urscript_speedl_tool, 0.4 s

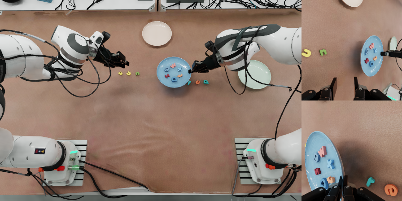R 221 934 486, -68 74 0, 74 68 -1, 5. L -144 841 478, 71 71 2, 71 -71 -1, 35. Camera 1027, -1 95 32, 100 1 0

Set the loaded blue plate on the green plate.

speedl(in_tool([0.014, 0.193, -0.179, 0.00, 0.00, 0.00]), a=5) # right
rq_move(255) # right
speedl(in_tool([-0.001, -0.002, -0.015, 0.00, 0.01, -0.01]), a=5) # left
rq_move(154) # left
